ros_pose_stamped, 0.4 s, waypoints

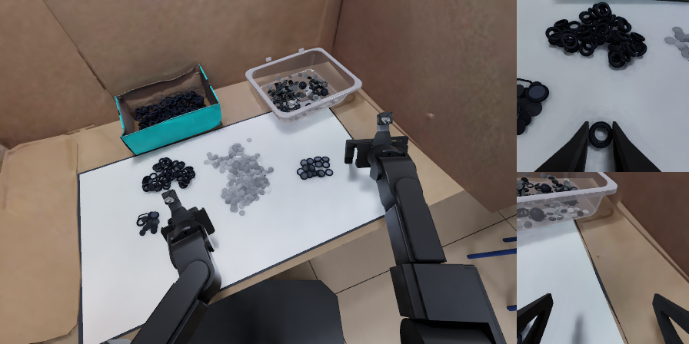R 604 -279 77, 84 -10 -53, -3 -99 14, 99. L 414 211 23, 66 36 -66, 48 -88 0, 23. Base. Camera 216 23 590, 50 0 -87, 0 -100 0
right_pose: {position: {x: 0.6044, y: -0.2788, z: 0.0774}, orientation: {x: 0.874, y: 0.022, z: 0.481, w: 0.070}}
right_gripper: {position: 0.0992}
left_pose: {position: {x: 0.4142, y: 0.2111, z: 0.0230}, orientation: {x: -0.884, y: -0.225, z: -0.397, w: 0.101}}
left_gripper: {position: 0.0232}
base: {forward: 0.0000, left: 0.0000, turn_left: 0.000}

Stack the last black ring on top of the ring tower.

right_pose: {position: {x: 0.6044, y: -0.2789, z: 0.0775}, orientation: {x: 0.873, y: 0.022, z: 0.481, w: 0.070}}
left_pose: {position: {x: 0.4142, y: 0.2112, z: 0.0230}, orientation: {x: -0.884, y: -0.224, z: -0.398, w: 0.102}}
left_gripper: {position: 0.0417}
base: {forward: 0.0000, left: 0.0000, turn_left: 0.001}
